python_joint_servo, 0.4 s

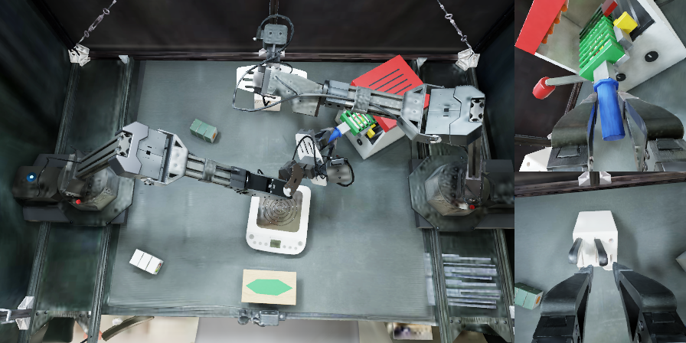R joints -14 27 -25 -32 82 84, 228 5 196, 54 -3 -84, -7 -100 -1, 20. L joints -5 41 -8 -86 -52 112, 125 -152 118, 73 -62 -29, -59 -35 -73, 20. Camera -250 27 990, 30 1 -95, 2 -100 0
right.servo_j([-0.249, 0.478, -0.439, -0.557, 1.428, 1.463])
right.gripper.move(0.020)
left.servo_j([-0.081, 0.716, -0.143, -1.505, -0.913, 1.946])
left.gripper.move(0.020)

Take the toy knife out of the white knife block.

right.gripper.move(0.018)
left.servo_j([-0.166, 0.558, 0.114, -1.463, -0.990, 1.806])
left.gripper.move(0.000)
